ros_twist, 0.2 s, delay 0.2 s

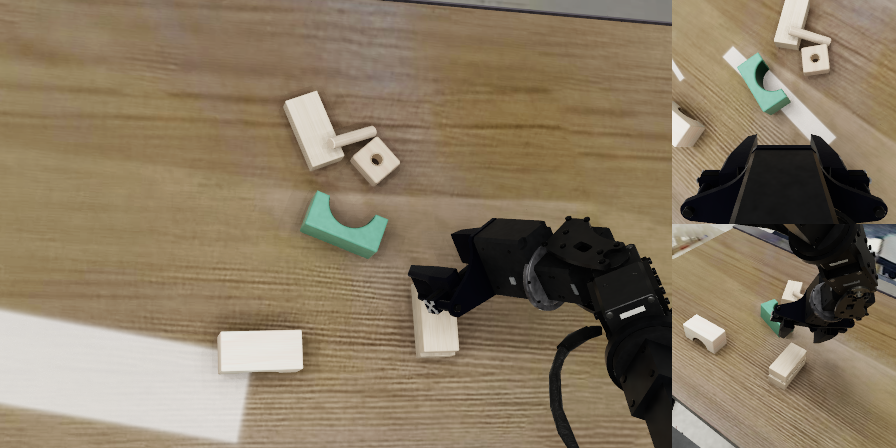R 278 -21 60, 25 40 -88, 57 -79 -20, 44. Camera 150 199 725, 23 -20 -95, -4 -98 19

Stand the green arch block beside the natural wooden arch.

twist: {linear: {x: 0.014, y: 0.019, z: -0.016}, angular: {x: 0.25, y: -0.42, z: 0.46}}
gripper: {position: 0.044}
